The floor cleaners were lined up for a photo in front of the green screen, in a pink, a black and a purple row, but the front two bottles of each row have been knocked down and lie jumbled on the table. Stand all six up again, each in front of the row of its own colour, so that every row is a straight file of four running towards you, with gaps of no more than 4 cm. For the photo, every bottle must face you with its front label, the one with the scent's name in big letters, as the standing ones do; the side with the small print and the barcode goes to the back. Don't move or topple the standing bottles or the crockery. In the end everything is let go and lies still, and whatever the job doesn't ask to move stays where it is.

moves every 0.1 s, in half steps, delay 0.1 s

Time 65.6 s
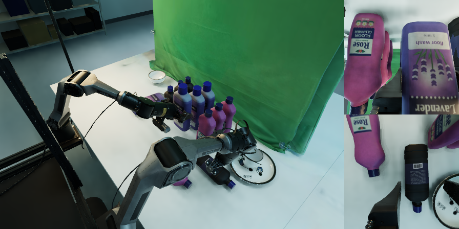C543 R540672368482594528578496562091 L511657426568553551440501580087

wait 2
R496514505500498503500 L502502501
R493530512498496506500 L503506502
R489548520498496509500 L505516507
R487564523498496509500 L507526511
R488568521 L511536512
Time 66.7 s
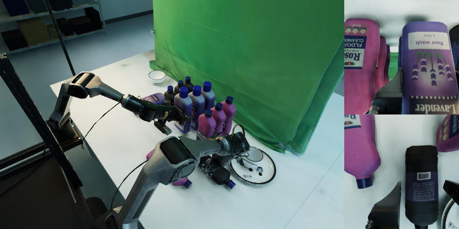C543 R537684373478594527577499564091 L512665429567554552439501579087

R492534504 L506518499
R494526501 L504516498
R496520499 L503516500
R497512498 L501518498
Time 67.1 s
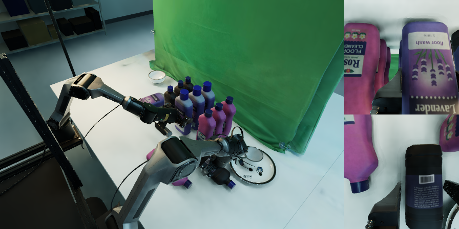C543 R537686373479594527577499564091 L513667429567553551439501579087

R495508496 L500520500
R495508496 L500516500
R495508496 L501518496500500503490
R495508496 L502522491
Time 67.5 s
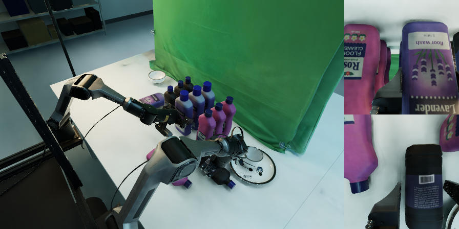C543 R537686373479594527577499564091 L513668429568552551440501580087

R495508496 L502522491
R494508498 L498522496
R494508498 L497522498
R495508496499500502460 L495522496498498506514
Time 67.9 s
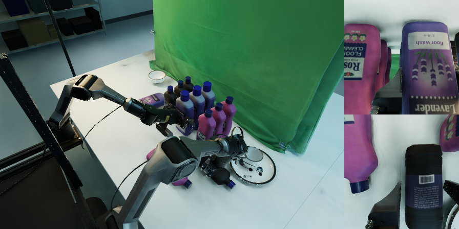C543 R537686373479594527577499564091 L514668429568552551440501580087

R497506498500500500460 L495522496498498506514
R498506499500500500460 L494522498499498504511
R500504500500500500460 L487548497498500512500
R500504500500500500460 L484568498498500516500
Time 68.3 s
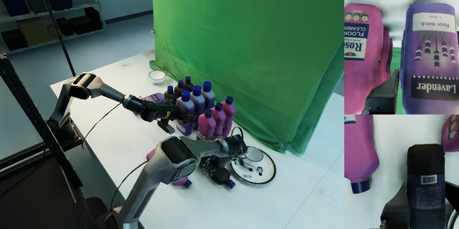C543 R537686373478594527577500564070 L516661429571548552440504580099

R500504500500500500460 L485564496499500514500
L490550497498500512500
L494530495498500506500
L498512496
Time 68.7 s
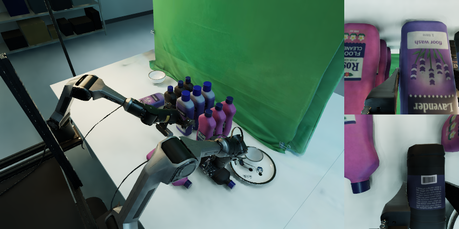C543 R537686373478594527577500564070 L514669429567553552439500579099

hold
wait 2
L502492497
L504484495
L505462497
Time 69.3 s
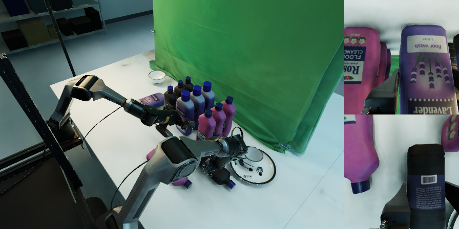C543 R537686373478594527577500564070 L513669429567553551439501579099

L504440498
R498492499 L502416501
R497480498501500498490 L498400506
R493460492 L496392505
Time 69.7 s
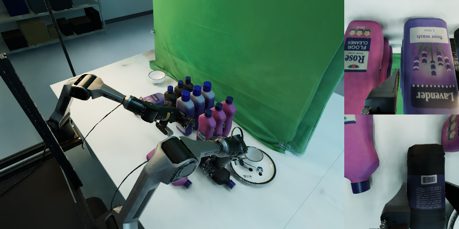C543 R537686373478594527577500564070 L514661428567554550440501580099

R490442490 L493392505
R480420484502506501490 L484400498
R475400483502510501490 L473410489
R466392485506522502490 L457426476
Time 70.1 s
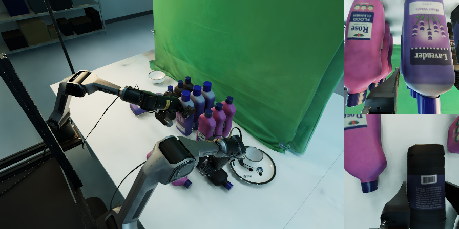C543 R532683370474593525577504564070 L513647427568553551440501580099

R457396489509530505490 L445436466
R444408496510538513490 L432460464496502502500
R434416506511542519490 L422482463492504504500
R454428510508532512490 L441492478492502504500
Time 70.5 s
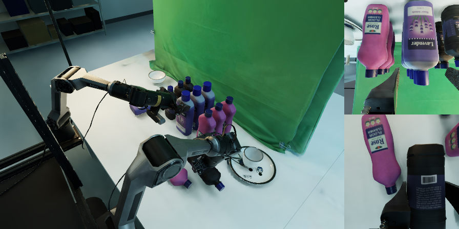C543 R521674368472591531587511547070 L502640420568555548442502581099

R458430518510528510490 L441504484487506500500
R453430524510528510490 L434512483483510499500
R450430527511528512490 L432516482478512498500
R446426536512530514490 L432510476474514494500
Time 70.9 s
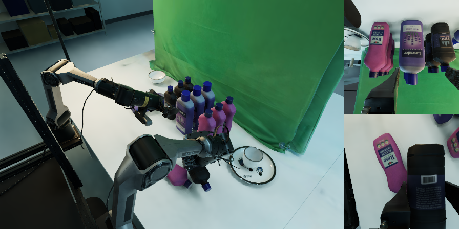C543 R513669369469588536592519534070 L490644417569561540445508583099

R445424543512530517490 L427506476469516491500
R454426542512528514490 L436502477472514490500
R451424548512528517490 L442494480472514488500
R446420555512528520490 L442486482470514484500
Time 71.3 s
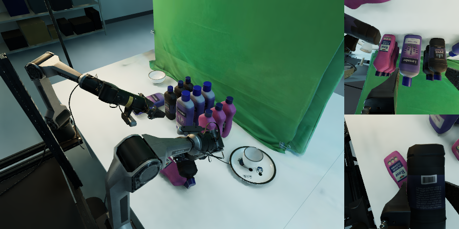C543 R506665374466585541594527522070 L480645413573563526452521585099

R453422552512526517490 L451484484472512483500
R452418557511524519490 L457478486474510482500
R451414561512524520490 L459472488472510480500
R454414561512524520490 L460472489473508479500
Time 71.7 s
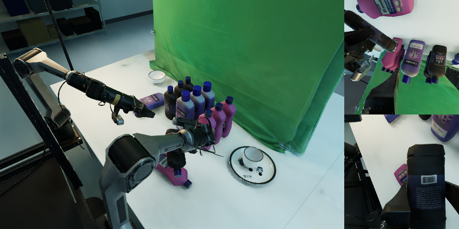C543 R498660381461580546592539510070 L472643410580559511461537584099

R456406568514524521490 L463468489473508479500
R458400572514522521490 L465466490473508479500
R460398573514522521490 L466462491476510479500
R459396574513520523490 L468460492475508477500
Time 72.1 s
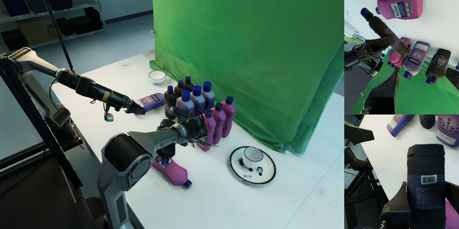C543 R491654391457575550586550499070 L465639408586551499469552580099

R456396575513518526490 L468458492476508476500
R456398575513518526490 L468456492476508476500
R468414554512512520490 L479468494484506482500
R468414554512512520490 L479466494484506482500
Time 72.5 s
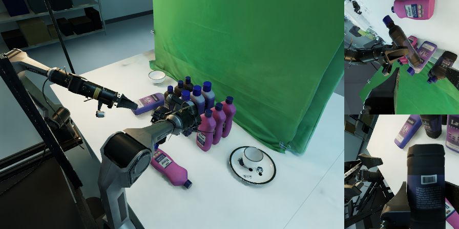C543 R484646401453569555579561491070 L460634407591540490479565573099

R464408561511512522490 L475462496482506481500
R460398570510514526490 L470456496477506477500
R468408554512510520490 L480466497484504482500
R466406552513510523490 L478464498484504482500
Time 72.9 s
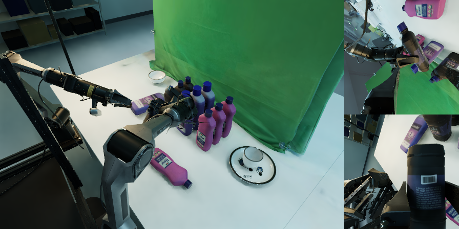C543 R479641409449564557570570485070 L456630406594531484488573567099

R464400558513512523490 L474462497481504479500
R460392570512514527490 L468456498477506477500
R467402551514510521490 L478464498484506482500
R469400552514512521490 L478464498482506481500
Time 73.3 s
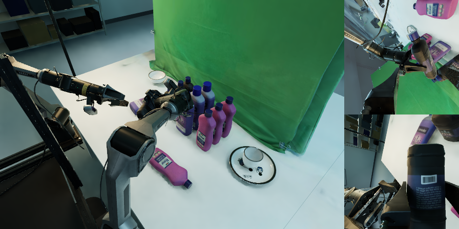C543 R474636418444559559560577480070 L452625406596519479496581558099

R467396558514512524490 L473462499481506479500
R465388567513514528490 L468458498477506477500
R460382570512516533490 L466452501472506475500
R457378570514516534490 L463450504467506474500
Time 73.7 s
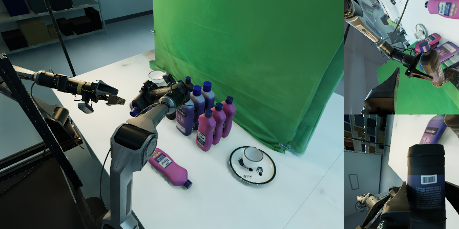C543 R470631429441551562546585473070 L447619406597505475508587548099

R465386554516512528490 L470458502471506479500
R467386551516512528490 L472460506468506479500
R466384549515512530490 L473462514465506480500
R471386543513510528490 L479466527458504482500
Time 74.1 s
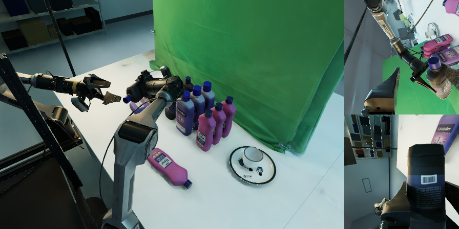C543 R465627437438545565533589470070 L443615407596492474517593533099

R473388534516510525490 L485470532454504484500
R477396520516506518490 L495480542452502490500
R481400511518504512490 L506490551451500494500
R489404501519504508490 L515498561452498500500
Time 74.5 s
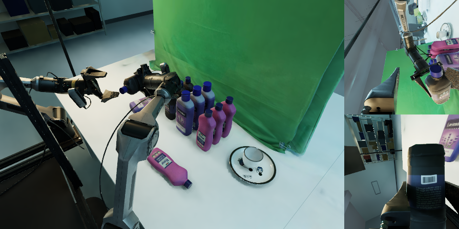C543 R462625443437540566523591466070 L442611414595479477523597509099

R492408497519504505490 L517502562458496502500
R495408496519504505490 L515502555464496500500
R494410495519502505490 L512502546472498500500
R494410495519502502490 L510502539477498500500
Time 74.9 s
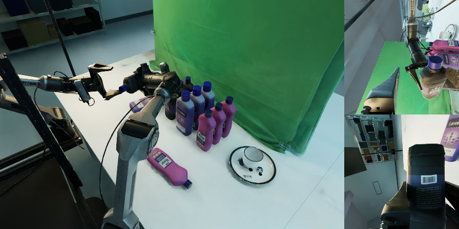C543 R462622443437538567521592468070 L445612423596477485521597489099

R492420494517502501490 L508502532480498499500
R493440492513502500490 L507500526486498499500
R497464495507500501490 L507498523487498497500
R498488499 L504496521488498498500
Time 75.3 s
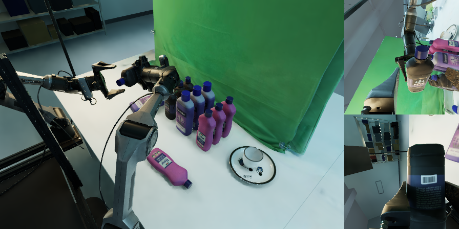C543 R462612443437533570520594474070 L446614427596477487521596482099

L504496521488498498500
R502508501 L504496521488498498500
R502508501 L504496521491498498500
R502508501 L503494515494498498500
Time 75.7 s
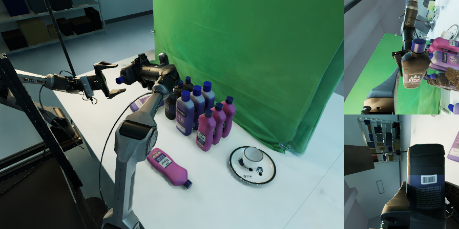C543 R462612443437533571520594474070 L446614429597477489520595477099

R500508500 L503492510
R500506500 L502490507
R500506500 L502490507
R500506500 L502490507
R500506500 L502490507
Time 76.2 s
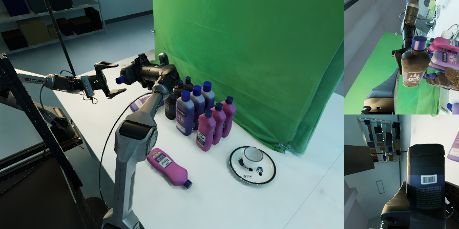C543 R462612443437533570520594474070 L447614429597477489520595477099

R500504500 L501492506
R500504500 L499494504
hold
hold
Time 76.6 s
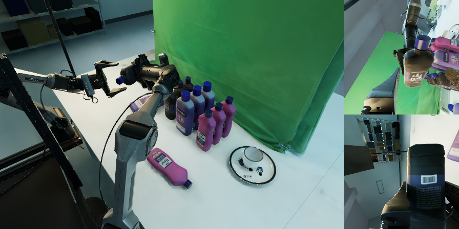C543 R462613443437533570520594474070 L447613430597476490521595476099

hold
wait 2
L515494497497500500500
L528486494
L546486493498500503500
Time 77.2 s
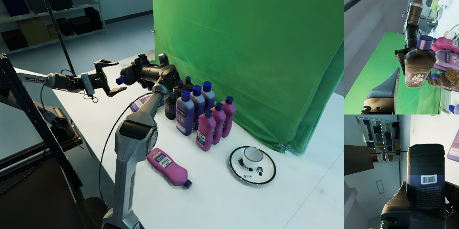C543 R462613443437533570520594474070 L449611429596474489522594474099

L555490495
L558496495
L552498495
L534502499
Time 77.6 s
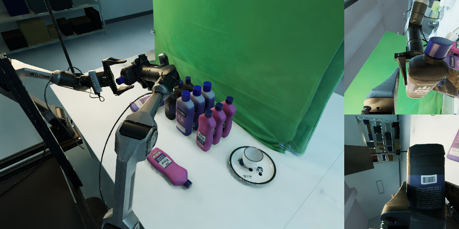C543 R462613443437533570520594474070 L457610429596476490521594473099

L517502501
L503506502
L496508502
L496508499502500501460
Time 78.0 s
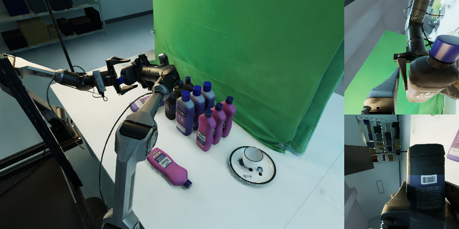C543 R462613443437533570520594474070 L459609429597476491521594473092

L497508498502500501460
L497508495503500502460
L497504498502500501460
L497504498502500501460
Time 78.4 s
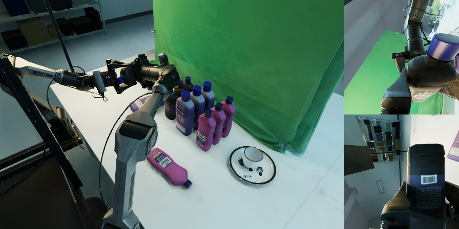C543 R461613443437533570520594474070 L459610429597476490520594473072

L497502498502500501460
R502508501498500499530 L495498496503500500490
R502514501498500499530 L495494496
R502512501498500499524 L495494496
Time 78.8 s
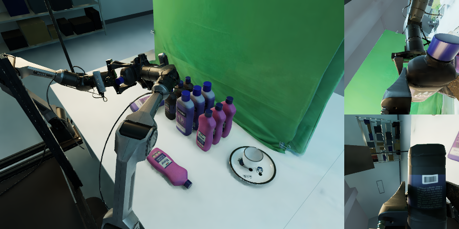C543 R461612443436532570520595475094 L459612429597479491518594472072

R503516502496500499505 L497480495503502492490
R508514496 L488476496505502491490
R513512490 L480478497505502491490
R528504474 L473484499497500490490
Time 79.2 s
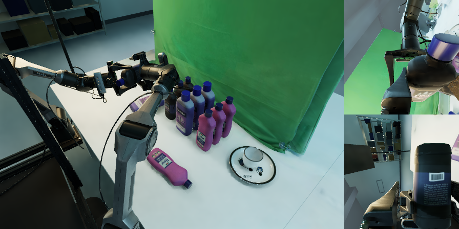C543 R461612443436532570520595475099 L458613430598480491517595473072

R542498460496502499500 L472488500492498491490
R550488443490508500500 L482492503480494489490
R546486432485510503500 L491488508473490489490
R530510450482508503500 L495466506480492484490
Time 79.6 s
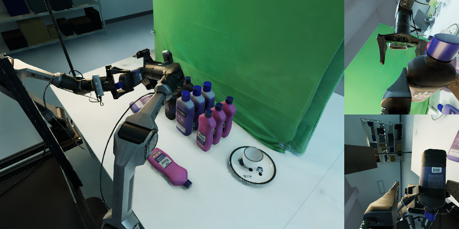C543 R467603435439530573519595476099 L456620431599484498514592462072

R524528445471512505500 L505464509478490483490
R523534436461520507500 L513470510472488483490
R520538452465518505500 L511468506480490484490
R523546449464522507500 L513474513476488486490
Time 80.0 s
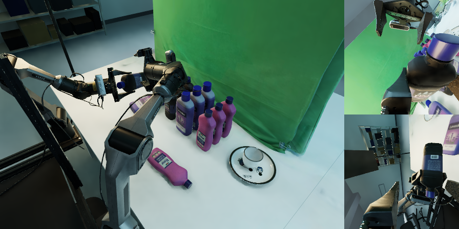C543 R469600424444537574513592464099 L458623433599486509516584448072

R523556442458524508500 L517476514470486486490
R530572437453530511500 L523480516464482487490
R535580436450534511500 L526484518463480489490
R539592439450534511500 L528480522463478489490
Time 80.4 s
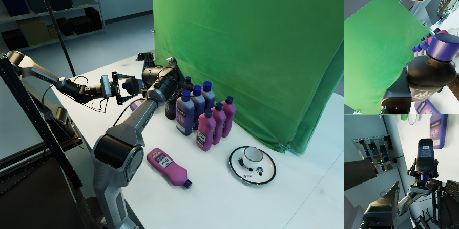C543 R471603414451546574504586449099 L461629436598494520518573434072

R542600444450536511500 L529476521462476487490
R545606446451536510500 L532474518463476486490
R545610449453536508500 L533474516464476487490
R537588466464526507500 L524464511478484485490
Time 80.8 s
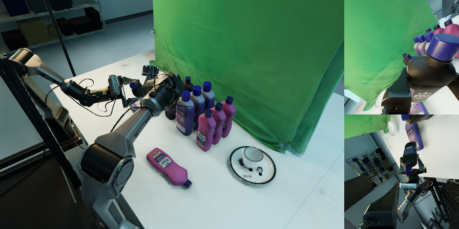C543 R475615404461561569488571431099 L465636440593506536527553420072

R537590466465524505500 L525466510480484484490
R541596461462526506500 L529468508477482484490
R536588465465524505500 L528464507481484485490
R537592463465524505500 L529466508478484485490
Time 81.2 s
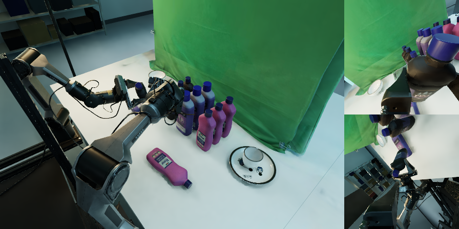C543 R479623399466568565479562424099 L468639441590513543534542416072

R541600458462526506500 L532472508477482487490
R535592462465524505500 L529470505481484485490
R538596459463526504500 L532476505480484487490
R539600454462526506500 L535478505477482487490
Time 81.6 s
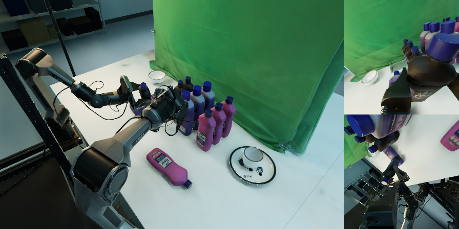C543 R482632394471575559468550420099 L471644442585521549542531415072

R535592459465524505500 L533474503481484485490
R536596455463524504500 L533476503481484485490
R537602450462526506500 L535478505478484485490
R533596452464522507500 L533474503481486485490
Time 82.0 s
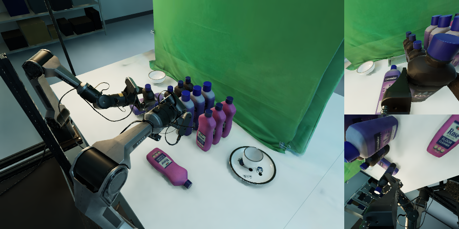C543 R487642387476583551456537418099 L476649444578530555552517416072

R533600449461524507500 L533474501483486486490
R535606446458524508500 L533476501484486485490
R531602448461522507500 L531472499488488486490
R531604445461522507500 L528470500491492485490
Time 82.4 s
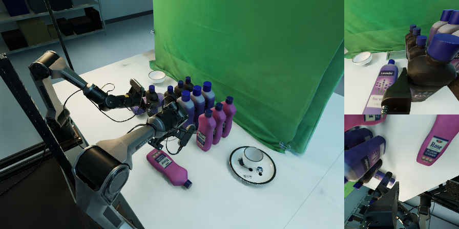C543 R491652381479588541446524420099 L479653445574535558559508420072

R529602444461522507500 L526466500493494487490
R526598444463522509500 L524462499496496486490
R519578454469516506500 L521458499498496486490
R515570456472512506500 L518456499501498486490
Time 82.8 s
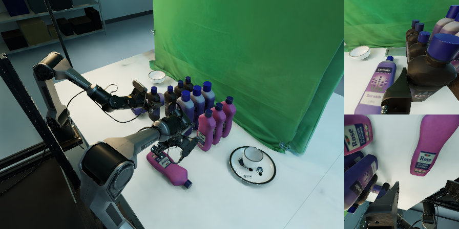C543 R494660377480592534438515423099 L480654445572538558561504421072

R512566459473512504500 L517454501503498487490
R511568457473512504500 L517454501503500487490
R511564457475510506500 L518454499503500487490
R508560461476508504500 L517454498504500485490
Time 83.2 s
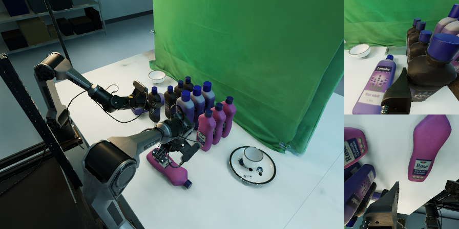C543 R495664374480594530434510425099 L480655445571539558562503422072

R509556463478506505500 L516454500506500487490
R506554464478506505500 L516452500506500487490
R506554464478506505500 L516450500506502487490
R506554461478506505500 L516450500506502487490
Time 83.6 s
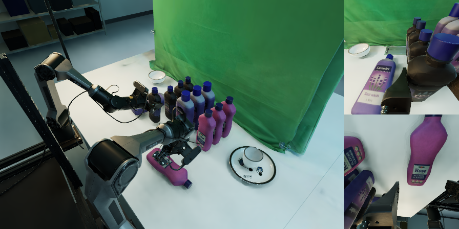C543 R496666372480594526432506427099 L481654444572538558563502422072

R503550464479506504500 L513456500504500488490
R503546467482504503500 L507464501505500491490
R501542470483502505500 L503474502505500494490
R500540472485502503500 L502486501
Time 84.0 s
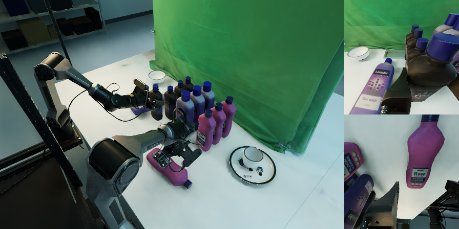C543 R496667372481595525431505428099 L482650445573535559563500422072

R500540472485502503500 L500494500
R498540473483502505500
R500530477488500503500
R501518486493500502500
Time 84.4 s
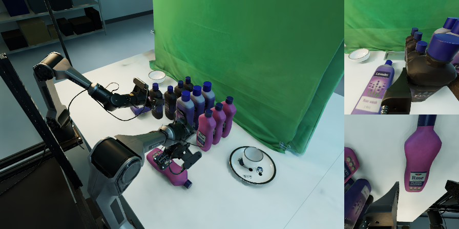C543 R496671369479596520430500428099 L482649445573534559563500422072

R501508493
hold
hold
hold
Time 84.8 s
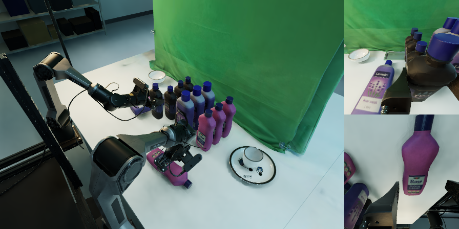C543 R496672368479596519430499428099 L482649445573534559563501422072

hold
R499516504 L500506503
R498534509 L502510504
R496552512 L505520507
R492560517 L507532511
R488558518 L507544513
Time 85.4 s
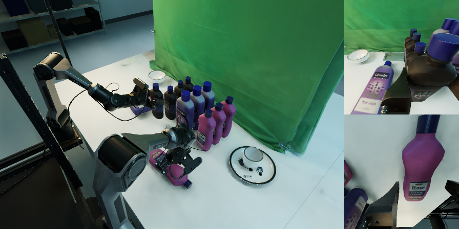C543 R497680368479596518430498429099 L484649444575532558562500421072

R485550519 L506550515
R488538516 L502544517
R488530516 L500542516
R487524513 L500540513
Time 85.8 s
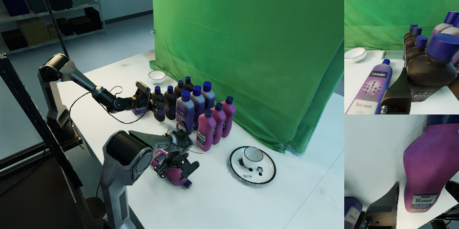C543 R495688370480596518430498429099 L485655445575533558561500421072

R488518511 L498534512
R493510509 L496532512
R494504508 L496530512
R495496506 L493528512
